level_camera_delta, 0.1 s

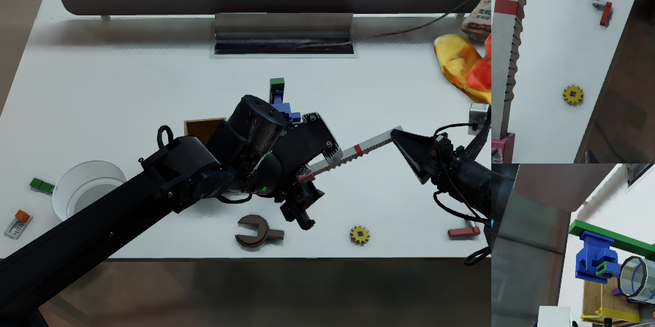R 234 561 380, -65 17 74, 37 92 11, 14. L 95 580 313, 69 68 25, 39 -7 -92, 40. Camera 852, 0 86 51, 100 0 0

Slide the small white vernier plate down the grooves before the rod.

R482484503509508481486 L500500500500500500499
